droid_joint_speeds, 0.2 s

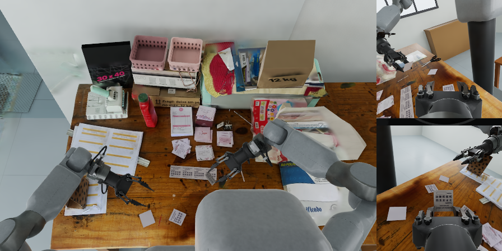R joints 9 45 -70 72 36 34 -66, 415 -61 116, -34 72 -60, 77 58 26, 48. L joints 23 -29 31 -79 -39 -39 83, 324 188 142, -34 -85 -41, -86 46 -23, 62. Camera -20 52 1297, 49 -1 -87, -1 -100 1

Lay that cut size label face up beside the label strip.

[0.12, 0.12, -0.07, 0.13, -0.75, -0.05, 0.15, 0.53, -0.18, 0.09, 0.23, -0.30, 0.76, 0.00, -0.26, 0.31]
